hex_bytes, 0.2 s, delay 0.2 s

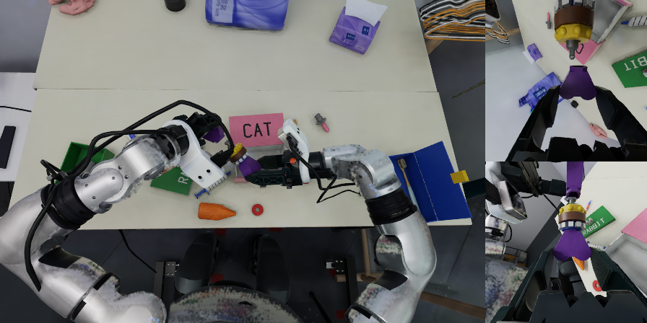R 40 511 126, -92 40 -1, 29 69 66, 51. L -51 474 202, 39 75 53, -69 62 -37, 51. Camera 691, 3 96 27, 100 -3 0

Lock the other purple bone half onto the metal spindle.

7FD803800800800800E138018037F9800800800E31
